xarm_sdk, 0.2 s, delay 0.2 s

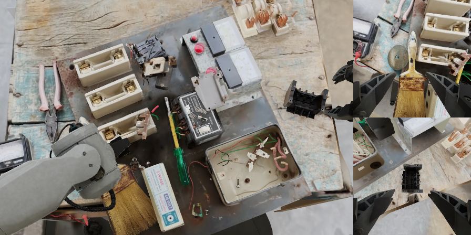R 312 -481 73, 28 35 -90, 80 -61 1, 79. L 355 85 91, 22 4 -98, 20 -98 0, 69. Camera 149 -19 946, 27 -10 -96, -35 -94 0
right.set_servo_cartesian([311.6, -480.7, 73.3, 179.5, -26.3, 52.9])
right.set_gripper_position(850)
left.set_servo_cartesian([354.9, 84.6, 91.2, -179.9, -12.8, 11.2])
left.set_gripper_position(747)

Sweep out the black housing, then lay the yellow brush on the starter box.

right.set_servo_cartesian([309.6, -482.7, 48.3, 179.8, -30.5, 52.6])
left.set_servo_cartesian([355.1, 82.9, 70.7, -180.1, -12.9, 10.4])
left.set_gripper_position(498)
